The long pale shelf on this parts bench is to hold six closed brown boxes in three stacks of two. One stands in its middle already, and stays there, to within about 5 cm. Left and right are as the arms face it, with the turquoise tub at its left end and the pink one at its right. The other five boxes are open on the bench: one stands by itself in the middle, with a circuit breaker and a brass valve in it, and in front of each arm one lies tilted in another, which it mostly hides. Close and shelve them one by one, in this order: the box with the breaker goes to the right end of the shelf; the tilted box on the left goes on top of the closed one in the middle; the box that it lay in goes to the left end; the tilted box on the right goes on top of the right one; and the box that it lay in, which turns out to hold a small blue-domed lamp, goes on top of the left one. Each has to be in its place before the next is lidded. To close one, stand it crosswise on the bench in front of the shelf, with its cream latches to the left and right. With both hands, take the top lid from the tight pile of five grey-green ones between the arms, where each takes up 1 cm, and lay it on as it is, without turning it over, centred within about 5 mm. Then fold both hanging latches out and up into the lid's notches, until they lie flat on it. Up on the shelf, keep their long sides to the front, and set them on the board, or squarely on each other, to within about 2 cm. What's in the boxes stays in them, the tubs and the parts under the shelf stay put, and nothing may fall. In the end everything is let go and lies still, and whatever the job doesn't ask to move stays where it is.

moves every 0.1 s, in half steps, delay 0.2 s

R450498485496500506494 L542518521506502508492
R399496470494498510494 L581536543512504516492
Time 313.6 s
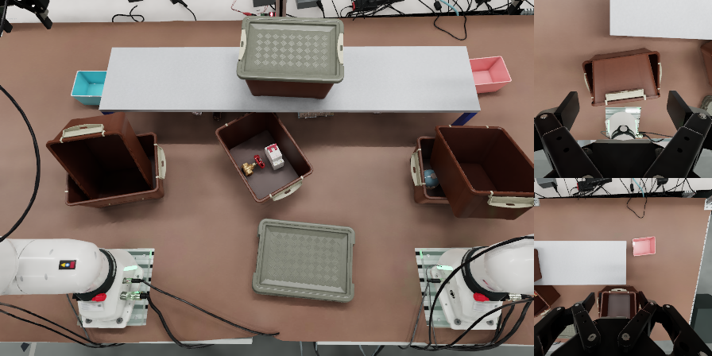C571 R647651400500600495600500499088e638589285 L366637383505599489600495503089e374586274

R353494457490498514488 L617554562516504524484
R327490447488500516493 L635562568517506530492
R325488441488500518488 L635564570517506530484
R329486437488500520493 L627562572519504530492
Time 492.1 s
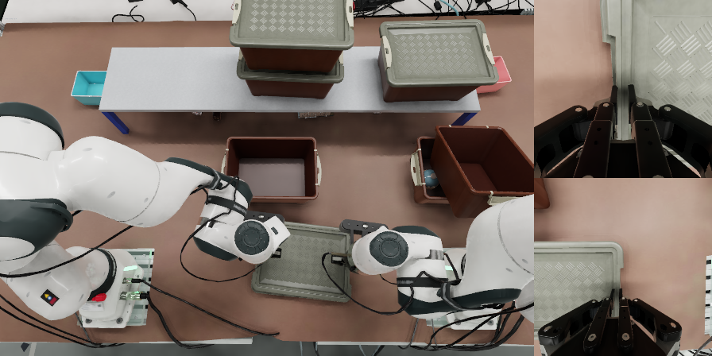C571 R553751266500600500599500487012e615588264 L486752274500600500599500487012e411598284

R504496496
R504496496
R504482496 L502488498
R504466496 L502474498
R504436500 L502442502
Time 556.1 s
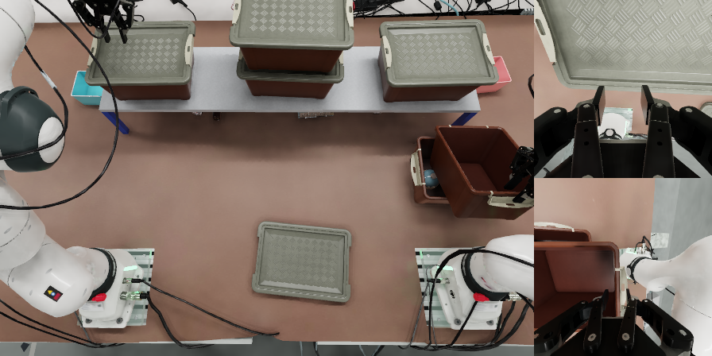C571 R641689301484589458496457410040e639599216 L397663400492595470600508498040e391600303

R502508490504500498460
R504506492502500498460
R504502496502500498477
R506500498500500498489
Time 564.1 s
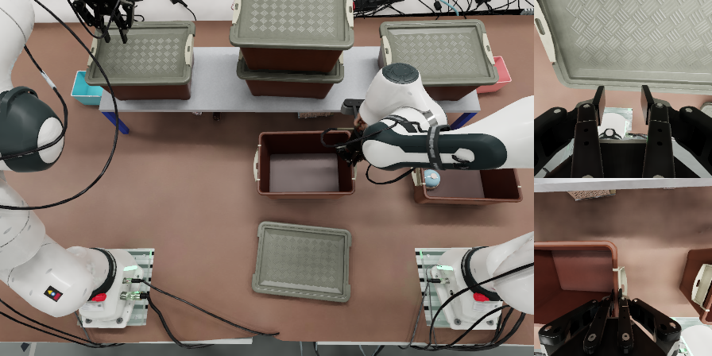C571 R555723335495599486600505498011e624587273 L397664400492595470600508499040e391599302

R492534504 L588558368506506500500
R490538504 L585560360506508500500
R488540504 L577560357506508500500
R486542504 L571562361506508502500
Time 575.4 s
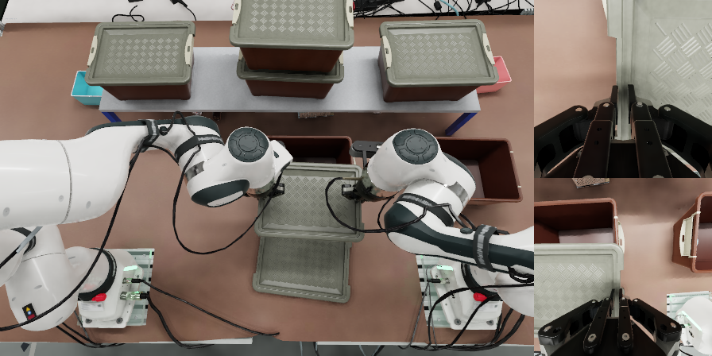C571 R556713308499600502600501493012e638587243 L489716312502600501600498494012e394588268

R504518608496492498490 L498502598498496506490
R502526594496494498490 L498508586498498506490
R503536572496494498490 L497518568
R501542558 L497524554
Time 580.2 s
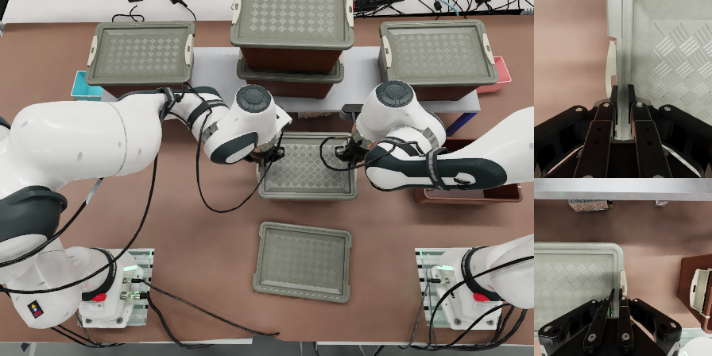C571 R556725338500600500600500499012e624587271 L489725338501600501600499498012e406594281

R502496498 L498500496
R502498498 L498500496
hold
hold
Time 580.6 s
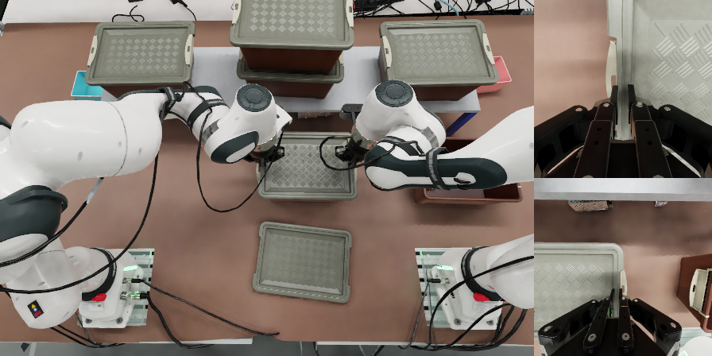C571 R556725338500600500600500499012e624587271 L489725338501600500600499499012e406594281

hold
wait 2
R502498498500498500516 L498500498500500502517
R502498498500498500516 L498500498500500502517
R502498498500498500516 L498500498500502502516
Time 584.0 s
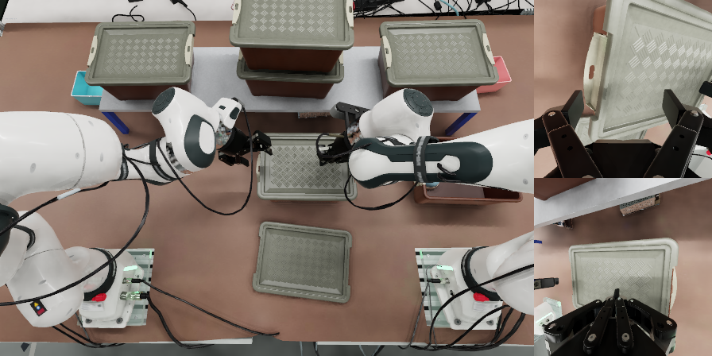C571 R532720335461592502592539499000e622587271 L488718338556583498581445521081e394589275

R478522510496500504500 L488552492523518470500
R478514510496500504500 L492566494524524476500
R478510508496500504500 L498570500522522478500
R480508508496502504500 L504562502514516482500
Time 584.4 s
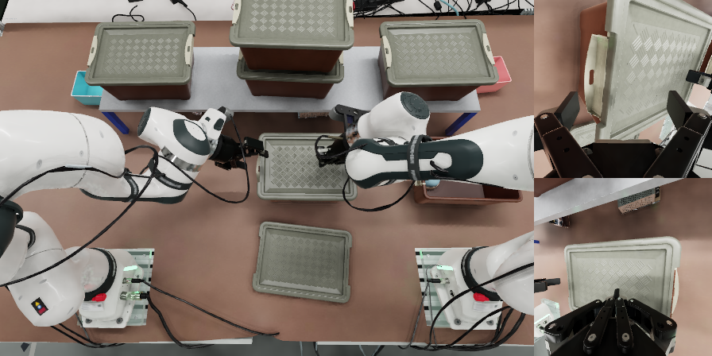C571 R532723336461592502592539499000e621588273 L487722337568573502572432510088e395590276

R480510508496502504500 L510548506508508486500
R482510508 L518532510502502488500
R488510506 L526522510500498490500
R492506504 L532514511500496490500
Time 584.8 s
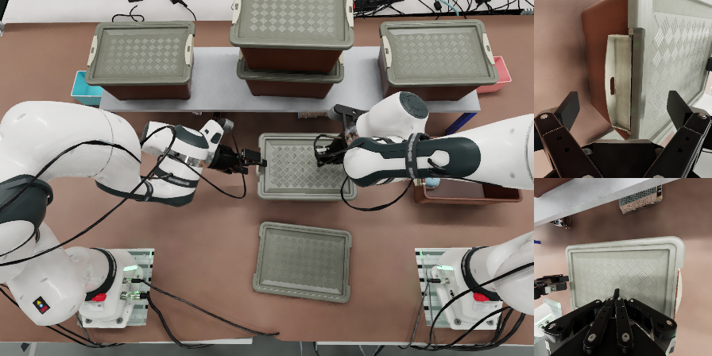C571 R531723336460592502592540499000e620588274 L487732336573568500568427498088e401593282

L538508509500496492500
L540506505500498494500
R502496498 L542502501
R504496498 L540502499
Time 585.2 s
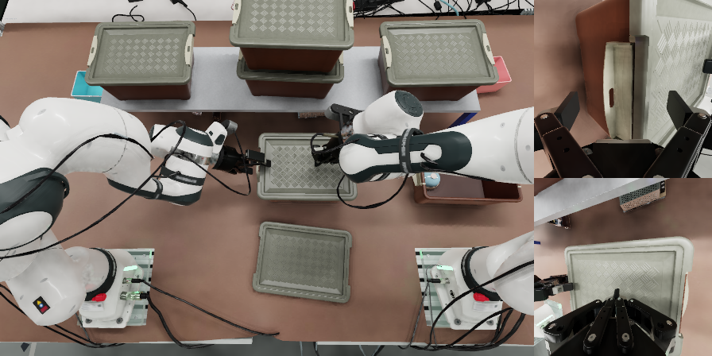C571 R529724337460592501592540498000e618589276 L491734337575566501566425497088e404595285

R504496498 L538502499
R504496498 L532504501
R504496498 L530504501
R504496498 L520506500
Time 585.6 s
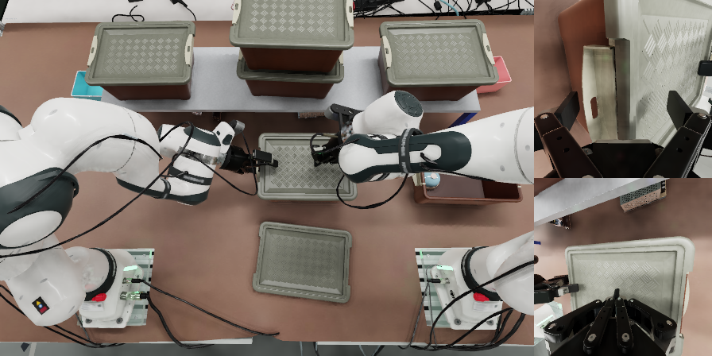C571 R529724337460592501591540498000e618589276 L496734337576564500564424497088e407596286

R504496498 L512504500
R504496498 L506504500
R504496498 L504502502
R506496498
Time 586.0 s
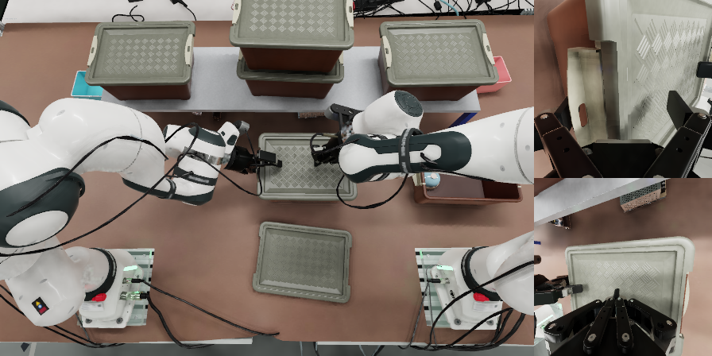C571 R529724337460592501591540498000e618589276 L499735337577564500564423496088e408597287

R506498496
R506500496
R506502496
R504502496
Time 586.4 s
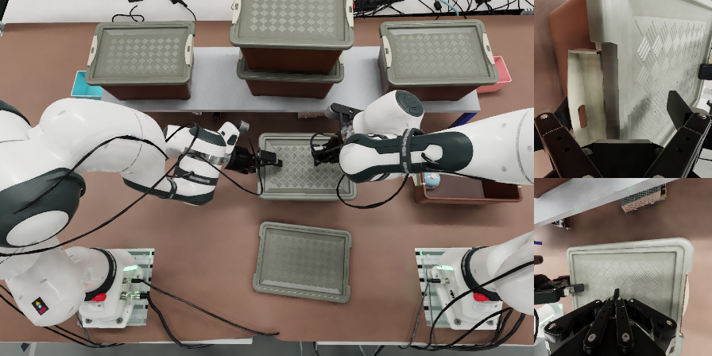C571 R529724337459591501591541498000e619589276 L499735337577564501564423497088e408597287

hold
hold
hold
hold
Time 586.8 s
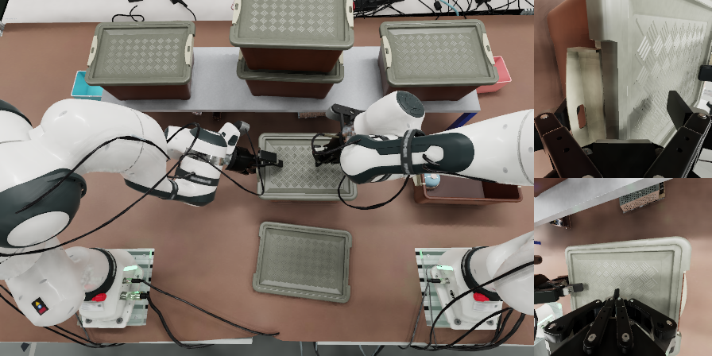C571 R530724337460592501592540498000e619589275 L499735337576564501564424498088e409598287

R498504500 L500492500
R496510500 L500484500
R496516500 L496478500
R496520500 L492474498
R496522500 L486468496
R494524502 L482464494
R492522504 L476460492
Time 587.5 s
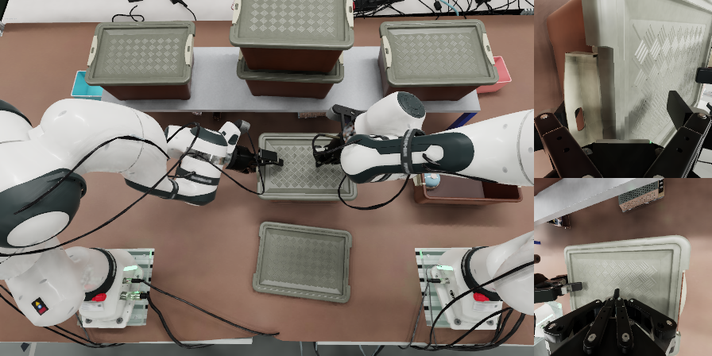C571 R530724336460591501591540498000e619589275 L500734338576565502565424498088e408597286

R490520504 L470458489
R490518504 L468454487
R490516506 L466450489
R490516506 L468448489
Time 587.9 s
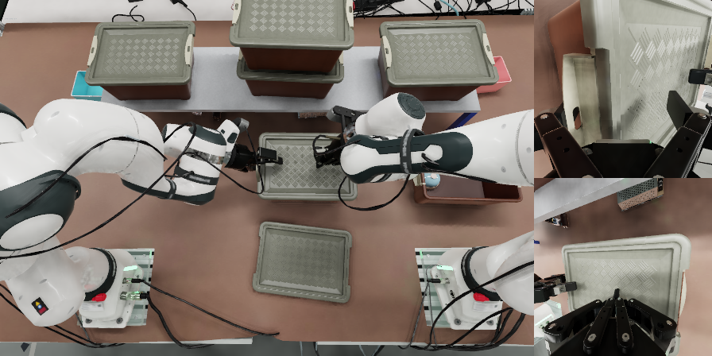C571 R530725336460592501591540498000e619589276 L499732339576565503565424498088e407596285

R490516506 L470446489
R490514504 L476448490
R490512504 L482446488
R490512502 L490442488
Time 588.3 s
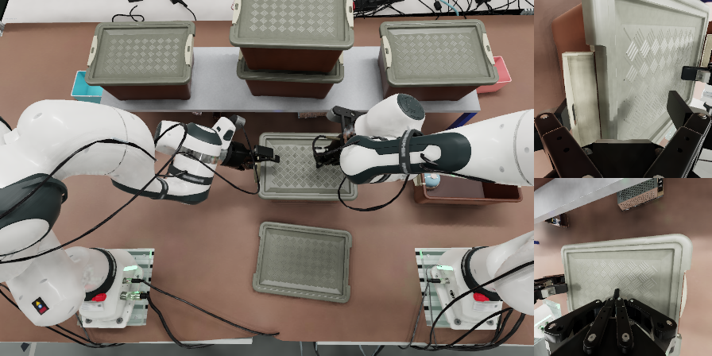C571 R530726336460592501591540498000e618589276 L496729339576565503566424498089e404594283

R492512502 L496440488
R492506502 L502438488
R492500502 L506436486498502494500
R494484500 L506428486498502500500
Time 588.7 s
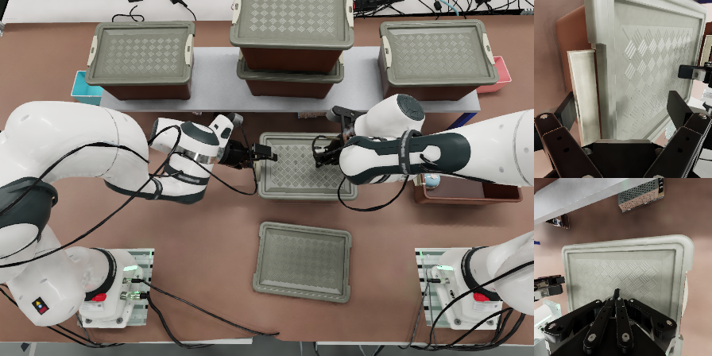C571 R530725337460591502591540498000e618589276 L495726339575566503566425498089e402593282

R496470500 L504424484498504504500
R522446498494498504516 L496428480496504516492
R548422497490496508516 L488436480496504524492
R586418500492500516540 L484450478495504536475
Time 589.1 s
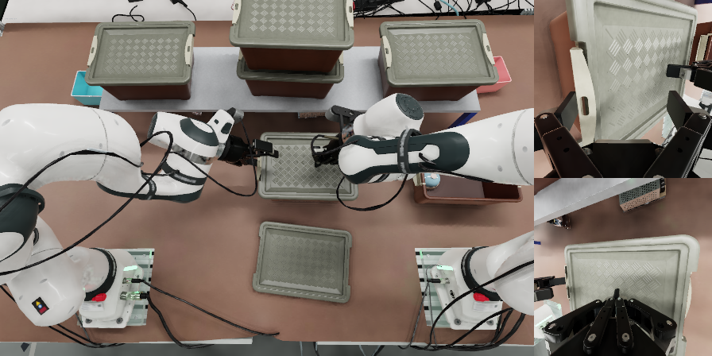C571 R529725337459591501591541498000e619589276 L496720339573568502568427498088e399591279

R614418500496504524528 L482464476495504544482
R640444495501512530540 L506482478497502542462
R652466483505518534540 L530498481497500536477
R638490479507516534540 L564512489499500528460
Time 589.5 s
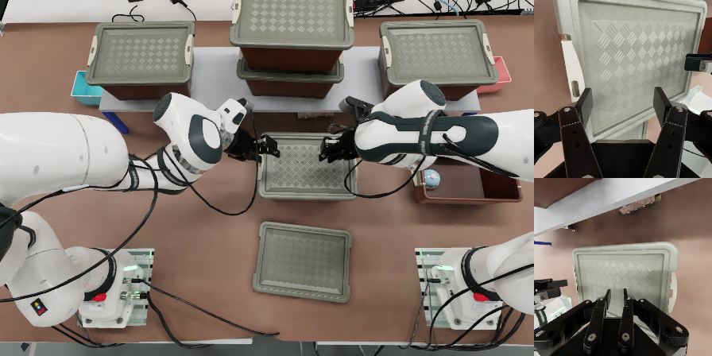C571 R537718338451587498587549495035e624587270 L496714338560580499580440497063e396589275

R614504476507510534535 L590526498500500524473
R570522477507502534521 L598540508500498522460
R536534485509494532508 L598548512500498520473
R512542492509490528500 L570554515500498516481
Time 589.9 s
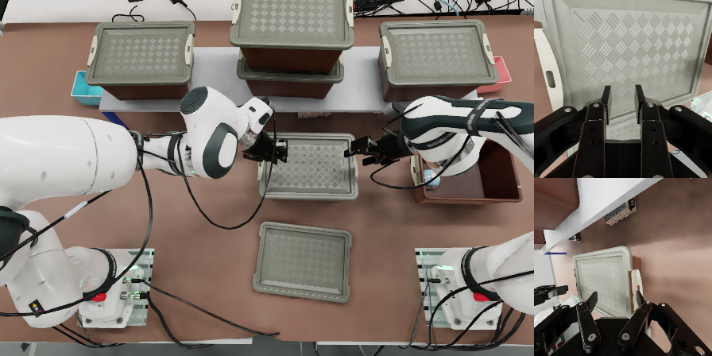C571 R556720338438578505578562491083e632586263 L505713335548588499588452497023e400591275

R500550498508490524500 L542552517500498512500
R492546504504492518500 L514550516500500508500
R486536510502496516500 L498546514500500506500
R478522516502498514500 L492530512
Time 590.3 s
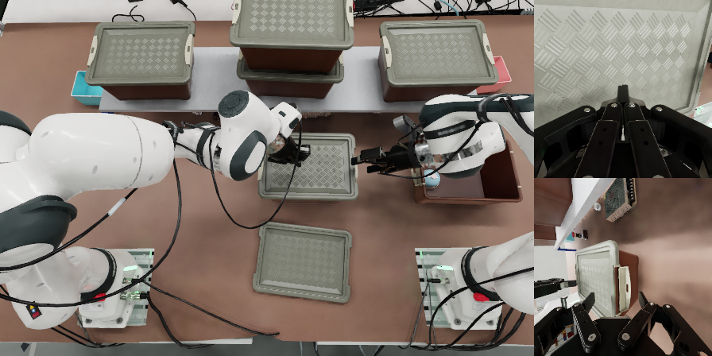C571 R560730334428569505569572498088e630587271 L517720335542591498591458497001e410596281

R474510518502500512500 L490516508
R468500517502500510500 L492506506
R462492515502500508500 L492502506
R458488511500500508500 L492502506
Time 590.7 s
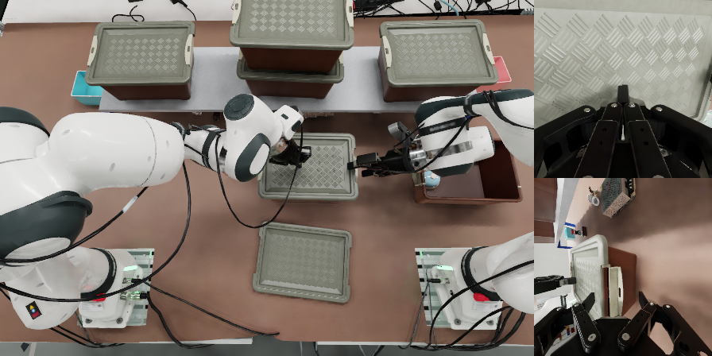C571 R557735335426567505567574498088e626588279 L517724336541591499591459498001e413598282

R454484507500500506500 L490502506
R456484503 L490504506
R460486503 L492504504
R466486503 L492504502
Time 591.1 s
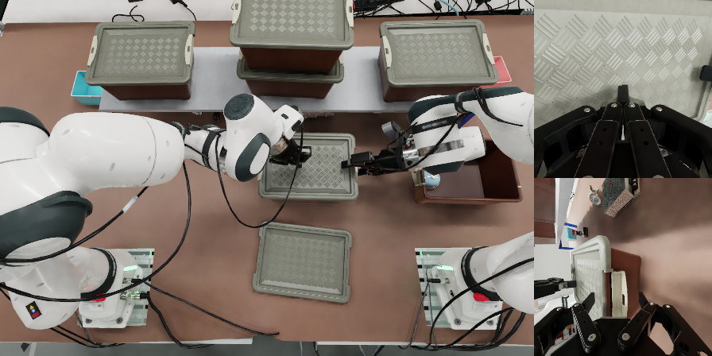C571 R553736336425566505566575498088e623590282 L517724336541591499591459498001e413598282

R470488505 L494502500
R478488508 L494502498
R486486508 L496502498
R492486506 L496502498
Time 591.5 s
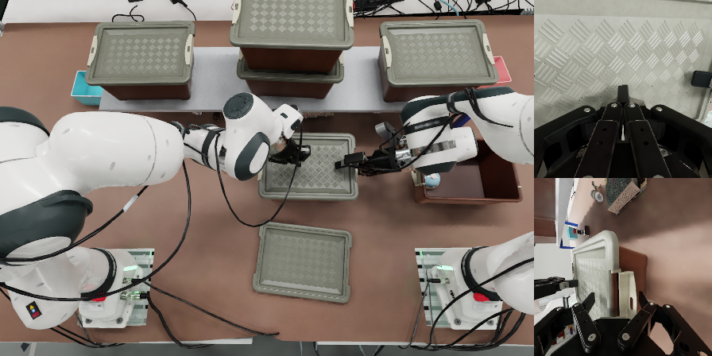C571 R548736335424565505565576498088e622590283 L517724337541591499591459498001e413598282

R494484506
R494484506
R494484506
R494484504
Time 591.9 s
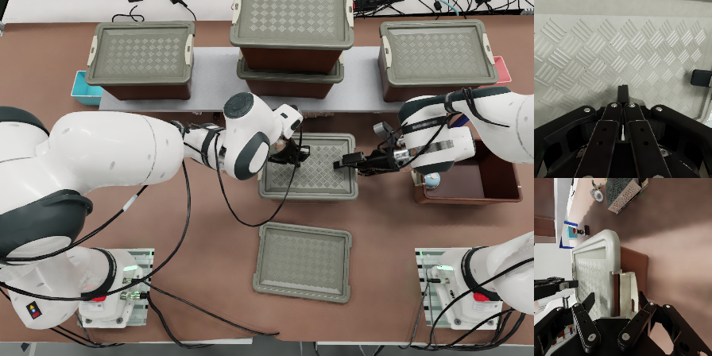C571 R547736336424565504565576498088e621590283 L516724337540591498591460497001e413598282

R496486502
R498488500
R500490498
R500490498
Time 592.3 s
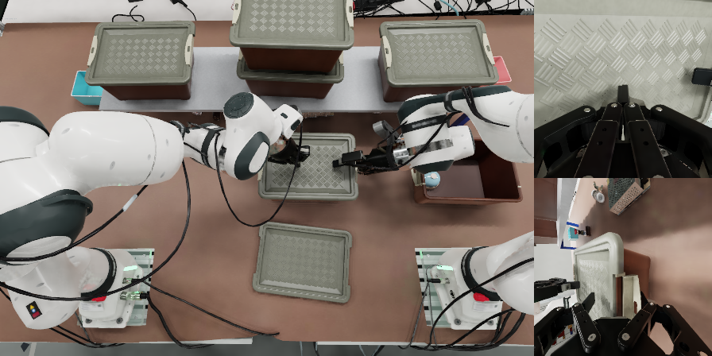C571 R547735337424565505565576499088e621590283 L516724337540591498591460497001e413598282

R500492496
R502494496
R502498494
R504500494
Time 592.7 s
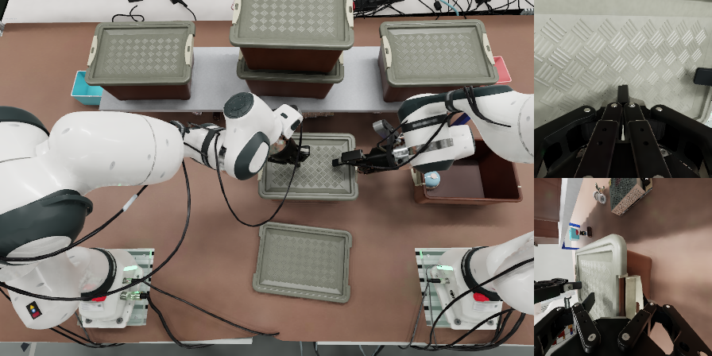C571 R546734337424564505564576499088e621590283 L516724337540591498591460497001e413598282

R504502494
R504502494
hold
hold
